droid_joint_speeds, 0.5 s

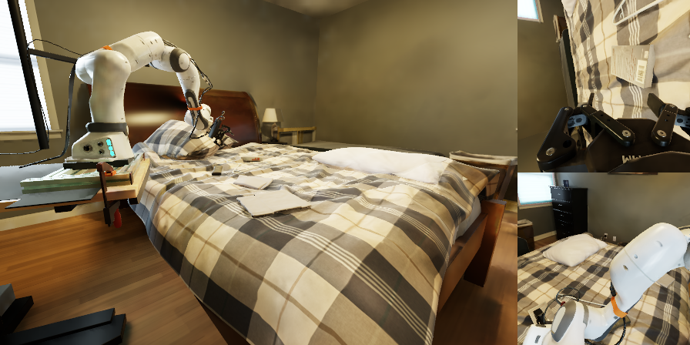R joints 38 58 13 -84 -114 136 42, 614 537 152, 86 8 -50, -50 -5 -86, 88. Camera 219 -1064 305, 34 91 -23, 93 -36 0

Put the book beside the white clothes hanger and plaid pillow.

done
